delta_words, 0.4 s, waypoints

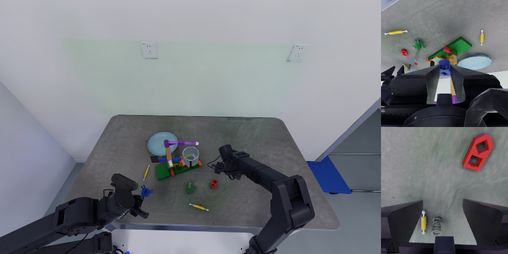R 194 776 416, 6 96 29, -96 -2 29, 55. L -195 630 231, 30 77 57, -89 1 46, 14. Camera 849, 0 71 70, 100 0 0

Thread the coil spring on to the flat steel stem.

R right 28 down 3 away 48 tipaway 3 ccw 20 tipright 1 open 1 L right 0 tipaway 0 close 14
